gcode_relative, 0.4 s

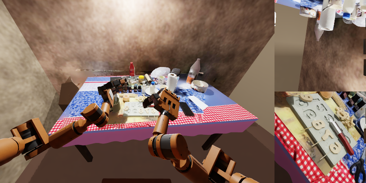R 531 -86 215, 20 59 -78, -35 79 50, 90, tips -131 -38 143, -195 -142 127, -172 -173 124, -146 -198 112. L 660 94 302, 4 -94 33, 67 -22 -71, 91, tips -132 48 138, -181 150 125, -158 180 123, -131 205 111. Base. Camera 82 -1 637, 82 0 -57, 0 -100 1

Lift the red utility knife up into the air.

T1 G91 G1 X0.0 Y0.0 Z0.0 A0.0 B0.0 C0.0 S89.8
T2 G91 G1 X0.0 Y0.0 Z0.0 A0.0 B0.0 C0.0 S89.7
M100 (base) 18.4 -6.4 -0.5
